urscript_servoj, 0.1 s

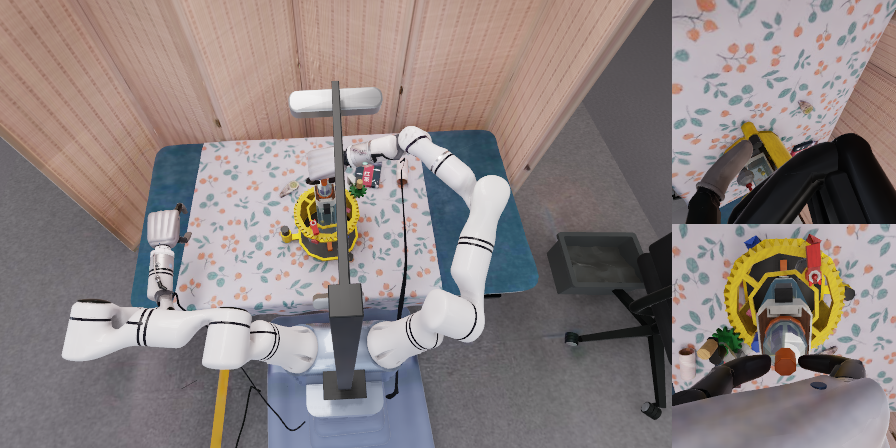R joints 77 -64 53 -61 -26 -50 -87, 448 22 338, 5 0 -100, -4 100 0, 24, tips -8 98 118, -22 119 148, -26 82 95, -39 82 75, -57 86 66. L joints -9 -49 -14 -108 74 76 15, 381 438 260, 50 -44 -74, 85 10 51, 54, tips 19 87 124, 37 139 142, 39 81 90, 54 82 79, 65 87 60. Camera -183 14 1245, 48 -2 -88, -6 -100 -2
servoj([1.3430, -1.1165, 0.9246, -1.0638, -0.4557, -0.8661, -1.5180]) # right
rq_move(194) # right
set_thumb([-0.008, 0.098, 0.118]) # right
set_index([-0.022, 0.119, 0.148]) # right
set_middle([-0.026, 0.082, 0.095]) # right
set_ring([-0.039, 0.082, 0.075]) # right
set_little([-0.057, 0.086, 0.066]) # right
servoj([-0.1580, -0.8629, -0.2530, -1.8880, 1.2890, 1.3210, 0.2571]) # left
rq_move(120) # left
set_thumb([0.019, 0.087, 0.124]) # left
set_index([0.037, 0.139, 0.142]) # left
set_middle([0.039, 0.081, 0.090]) # left
set_ring([0.054, 0.082, 0.079]) # left
set_little([0.065, 0.087, 0.060]) # left

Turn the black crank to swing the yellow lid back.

rq_move(177) # right
set_index([-0.022, 0.118, 0.148]) # right
rq_move(108) # left
set_index([0.037, 0.138, 0.142]) # left
